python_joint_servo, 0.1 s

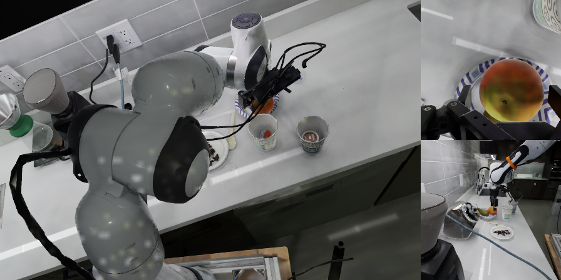R joints -34 21 7 -114 -5 135 -52, 543 -279 74, 0 -1 -100, -49 87 -1, 88. Camera -46 -298 925, 48 20 -85, -5 -97 -26
arm.servo_j([-0.593, 0.367, 0.125, -1.988, -0.080, 2.364, -0.910])
arm.gripper.move(0.088)

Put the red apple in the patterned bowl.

arm.servo_j([-0.600, 0.248, 0.134, -2.004, -0.054, 2.251, -0.926])
